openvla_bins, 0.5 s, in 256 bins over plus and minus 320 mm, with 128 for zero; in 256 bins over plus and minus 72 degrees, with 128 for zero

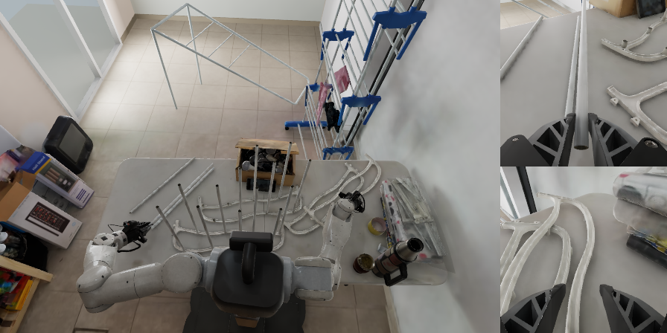R 573 173 1467, 59 -18 79, 70 59 -39, 36. L -504 294 1348, 49 -19 85, 79 50 -34, 11. Camera 1379, 1 -56 -83

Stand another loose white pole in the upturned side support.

128 128 128 128 128 128 111 128 127 127 128 128 128 0
